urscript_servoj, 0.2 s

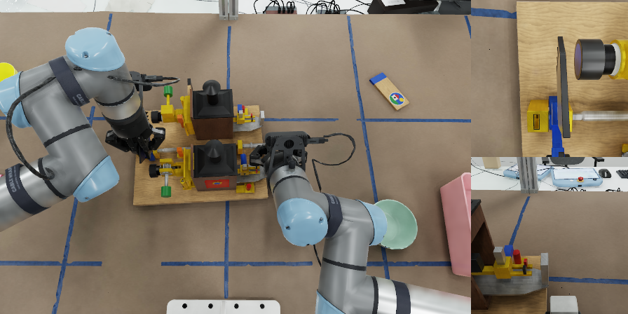R joints 17 -64 98 -68 53 73, 485 -119 90, 76 4 -65, 5 -100 -1, 24. L joints -41 -126 -95 -82 -127 -59, 450 195 108, -20 -2 -98, 6 -100 0, 13. Camera 187 -18 796, 35 -1 -94, 0 -100 1
servoj([0.2997, -1.1098, 1.7139, -1.1930, 0.9207, 1.2749]) # right
rq_move(185) # right
servoj([-0.7166, -2.1953, -1.6655, -1.4293, -2.2201, -1.0359]) # left
rq_move(217) # left

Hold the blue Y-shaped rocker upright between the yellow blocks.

servoj([0.2978, -1.1020, 1.7095, -1.1950, 0.9202, 1.2757]) # right
rq_move(255) # right
rq_move(255) # left
